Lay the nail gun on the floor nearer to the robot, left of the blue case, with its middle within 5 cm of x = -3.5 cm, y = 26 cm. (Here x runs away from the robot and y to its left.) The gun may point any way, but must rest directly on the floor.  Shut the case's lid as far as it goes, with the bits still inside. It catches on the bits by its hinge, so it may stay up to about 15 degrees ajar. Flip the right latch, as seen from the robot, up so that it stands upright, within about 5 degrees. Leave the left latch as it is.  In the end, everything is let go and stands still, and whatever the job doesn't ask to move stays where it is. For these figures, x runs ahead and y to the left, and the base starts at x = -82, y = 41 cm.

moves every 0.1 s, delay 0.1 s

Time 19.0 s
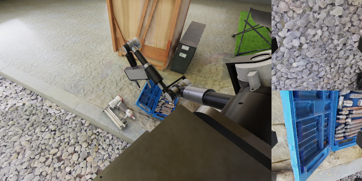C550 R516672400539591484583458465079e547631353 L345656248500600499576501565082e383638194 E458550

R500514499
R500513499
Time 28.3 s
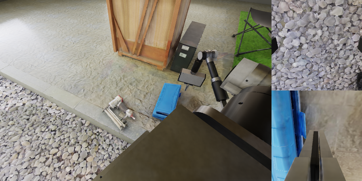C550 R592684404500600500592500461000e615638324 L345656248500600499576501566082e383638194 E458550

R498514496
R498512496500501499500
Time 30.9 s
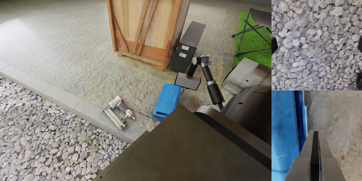C550 R587691403501600500592499461004e611641322 L345656248500600499576501566082e383638194 E458550

R499486501
R499486501
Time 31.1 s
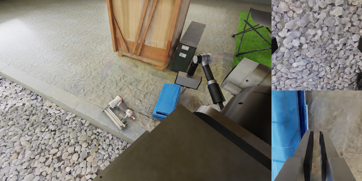C550 R587689403501600500592499462006e612640322 L345656248500600499576501566082e383638194 E458550

R499490501
R499491502500500500538
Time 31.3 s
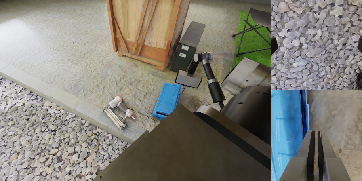C550 R587686403501600500592499462003e612640323 L345656248500600499576501566082e383638194 E458550

R497488502500500500539
R496486502500500500516
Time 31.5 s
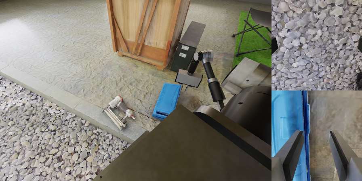C550 R587684403501600500592499462033e612639324 L345656248500600499576501566082e383638194 E458550

R496486502
R498491502
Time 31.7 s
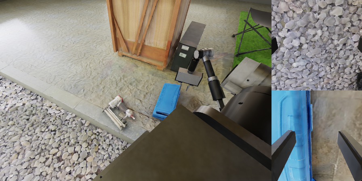C550 R586681403501600500592499461041e612639325 L345656248500600499576501566082e383638194 E458550

R498491502500500500540
R497488502500500500540
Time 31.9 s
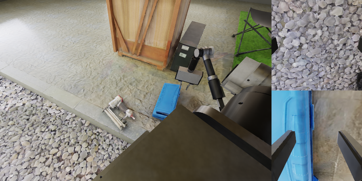C550 R586679404501600500592499461041e611639327 L345656248500600499576501566082e383638194 E458550

R496486503500500500516
R496486502
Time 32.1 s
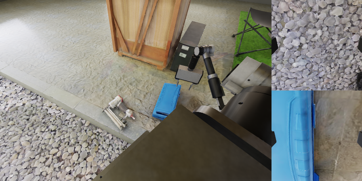C550 R585677404501600499592499461082e611638328 L345656248500600499576501566082e383638194 E458550

R497490502
R499496502
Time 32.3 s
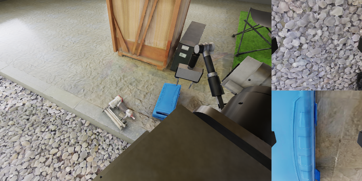C550 R584673404501600499592499462082e611638330 L345656248500600499576501566082e383638194 E458550

hold
hold
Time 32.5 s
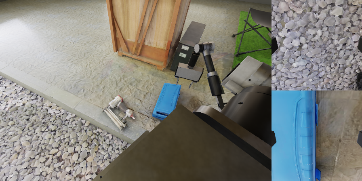C550 R584673405501600499592499462082e610638331 L345656248500600499576501566082e383638194 E458550

hold
hold
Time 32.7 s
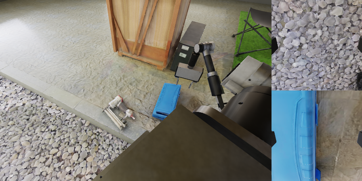C550 R584673405501600499592499462082e610638331 L345656248500600499576501566082e383638194 E458550

hold
hold
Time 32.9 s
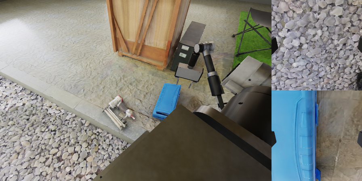C550 R584673405501600499592499461082e610638331 L345656248500600499576501566082e383638194 E458550

hold
hold
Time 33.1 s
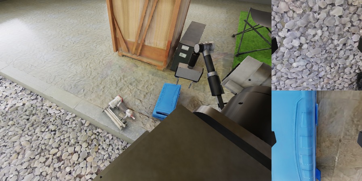C550 R584673405501600499592499461082e610638331 L345656248500600499576501566082e383638194 E458550

hold
hold
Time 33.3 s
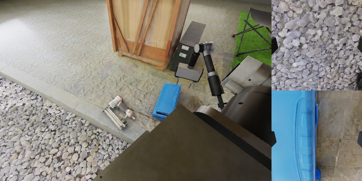C550 R584673405501600499592499461082e610638331 L345656248500600499576501566082e383638194 E458550

hold
hold
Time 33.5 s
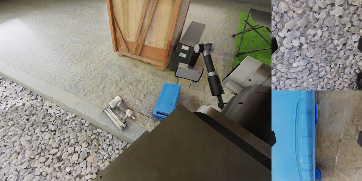C550 R584673405501600499592499461082e610638331 L345656248500600499576501566082e383638194 E458550

done
